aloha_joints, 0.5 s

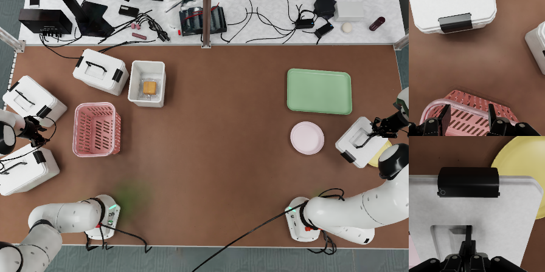R joints -26 22 -18 -107 8 104 -2, 385 -859 151, -30 29 -91, -69 -72 0, 8. L joints 1 -30 25 -148 14 119 -96, 341 716 276, 0 1 -100, 92 38 0, 51. Camera 142 -3 1302, 19 0 -98, 1 -100 0
[0.023, -0.523, 0.430, -2.576, 0.236, 2.084, -1.670, 0.57, -0.457, 0.387, -0.308, -1.868, 0.135, 1.814, -0.042, 0.09]

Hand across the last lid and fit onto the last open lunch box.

[-0.059, -0.497, 0.289, -2.556, 0.148, 2.071, -1.805, 0.57, -0.361, 0.183, -0.269, -2.093, 0.169, 1.869, 0.184, 0.00]
